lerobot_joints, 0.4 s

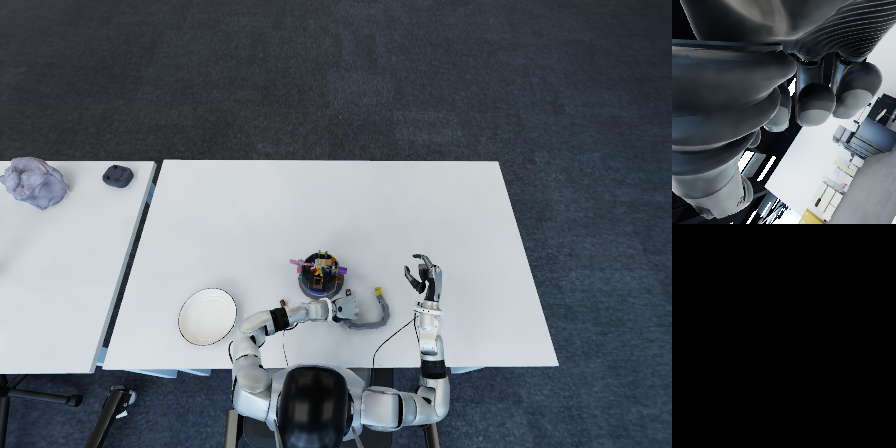R joints 0 -49 -4 -13 15 3 -10, 353 -216 273, 50 84 19, 66 -52 54, 30, tips -40 73 130, -38 116 129, -32 75 77, -47 78 73, -57 81 60. L joints -43 23 -71 9 57 -14 -18, 260 -57 25, 0 2 -100, 20 -98 -2, 19, tips 14 79 130, 12 112 129, 14 81 76, 29 84 75, 42 84 66. Camera -6 -28 1121, 48 2 -88, 8 -100 2
{"right_j1.pos": 0.1, "right_j2.pos": -49.1, "right_j3.pos": -3.7, "right_j4.pos": -12.7, "right_j5.pos": 15.2, "right_j6.pos": 3.1, "right_j7.pos": -10.1, "right_grip.pos": 36, "right_thumb_x.pos": -39.6, "right_thumb_y.pos": 73.0, "right_thumb_z.pos": 129.8, "right_index_x.pos": -37.9, "right_index_y.pos": 115.9, "right_index_z.pos": 129.4, "right_middle_x.pos": -32.5, "right_middle_y.pos": 75.4, "right_middle_z.pos": 77.3, "right_ring_x.pos": -47.1, "right_ring_y.pos": 77.8, "right_ring_z.pos": 72.9, "right_little_x.pos": -57.0, "right_little_y.pos": 80.7, "right_little_z.pos": 59.9, "left_j1.pos": -43.2, "left_j2.pos": 23.2, "left_j3.pos": -70.8, "left_j4.pos": 8.7, "left_j5.pos": 57.5, "left_j6.pos": -13.7, "left_j7.pos": -18.1, "left_grip.pos": 23, "left_thumb_x.pos": 14.0, "left_thumb_y.pos": 79.3, "left_thumb_z.pos": 130.3, "left_index_x.pos": 11.8, "left_index_y.pos": 112.3, "left_index_z.pos": 128.9, "left_middle_x.pos": 13.9, "left_middle_y.pos": 81.3, "left_middle_z.pos": 76.4, "left_ring_x.pos": 29.1, "left_ring_y.pos": 83.8, "left_ring_z.pos": 74.7, "left_little_x.pos": 42.4, "left_little_y.pos": 84.4, "left_little_z.pos": 66.2}

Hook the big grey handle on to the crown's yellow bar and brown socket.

{"right_j1.pos": 0.1, "right_j2.pos": -49.1, "right_j3.pos": -3.7, "right_j4.pos": -12.7, "right_j5.pos": 15.2, "right_j6.pos": 3.1, "right_j7.pos": -10.1, "right_grip.pos": 40, "right_thumb_x.pos": -39.7, "right_thumb_y.pos": 73.2, "right_thumb_z.pos": 129.6, "right_index_x.pos": -37.9, "right_index_y.pos": 115.5, "right_index_z.pos": 129.3, "right_middle_x.pos": -32.5, "right_middle_y.pos": 75.4, "right_middle_z.pos": 77.4, "right_ring_x.pos": -47.1, "right_ring_y.pos": 77.8, "right_ring_z.pos": 72.9, "right_little_x.pos": -57.0, "right_little_y.pos": 80.7, "right_little_z.pos": 59.9, "left_j1.pos": -44.1, "left_j2.pos": 24.0, "left_j3.pos": -69.3, "left_j4.pos": 6.7, "left_j5.pos": 55.5, "left_j6.pos": -14.2, "left_j7.pos": -19.3, "left_grip.pos": 0, "left_thumb_x.pos": 14.0, "left_thumb_y.pos": 79.3, "left_thumb_z.pos": 130.3, "left_index_x.pos": 11.8, "left_index_y.pos": 112.3, "left_index_z.pos": 128.9, "left_middle_x.pos": 13.9, "left_middle_y.pos": 81.3, "left_middle_z.pos": 76.3, "left_ring_x.pos": 29.1, "left_ring_y.pos": 83.8, "left_ring_z.pos": 74.7, "left_little_x.pos": 42.4, "left_little_y.pos": 84.4, "left_little_z.pos": 66.2}
